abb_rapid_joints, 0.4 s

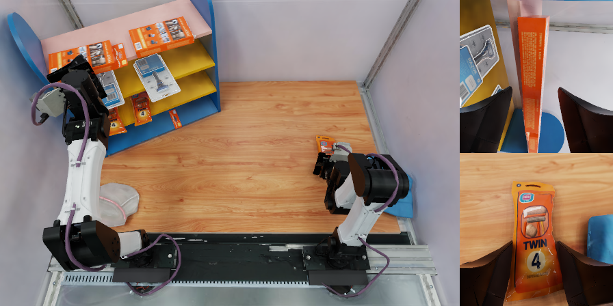R joints -4 106 11 75 4 1, 348 -338 18, 93 -12 -35, -13 -99 0, 65. L joints 10 73 76 -10 -27 -93, 414 423 426, 79 61 -12, 11 5 99, 69. Camera -159 2 961, 50 3 -86, 1 -100 -3
T_ROB_R: MoveAbsJ [-3.9,105.8,11.3,74.7,4.0,1.3], vmax, fine, tool0;
T_ROB_R: g_MoveTo 64.9;
T_ROB_L: MoveAbsJ [9.8,73.0,75.7,-10.0,-27.4,-93.0], vmax, fine, tool0;
T_ROB_L: g_MoveTo 69.2;

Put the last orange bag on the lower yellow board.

T_ROB_R: MoveAbsJ [-3.9,105.1,11.6,72.7,5.0,1.7], vmax, fine, tool0;
T_ROB_R: g_MoveTo 23.7;
T_ROB_L: MoveAbsJ [9.8,73.2,76.4,-10.3,-27.9,-93.1], vmax, fine, tool0;
T_ROB_L: g_MoveTo 69.8;
